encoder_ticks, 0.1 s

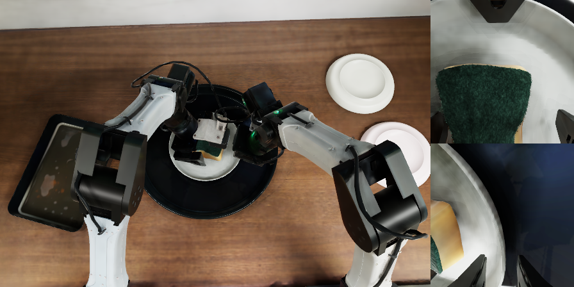R joints 25 113 71 -37 -16 43, 339 -33 29, 5 34 -94, -25 -91 -35, 25. L joints -18 128 92 -56 28 89, 363 54 23, -19 -43 -88, -96 27 7, 85. Camera 22 37 905, 37 -1 -93, -3 -100 0
2334,3338,2861,1632,1861,2537,25,1842,3501,3091,1411,2364,3059,85

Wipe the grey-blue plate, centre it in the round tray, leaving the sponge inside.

2327,3283,2904,1553,1856,2524,26,1855,3444,3156,1322,2361,3056,85
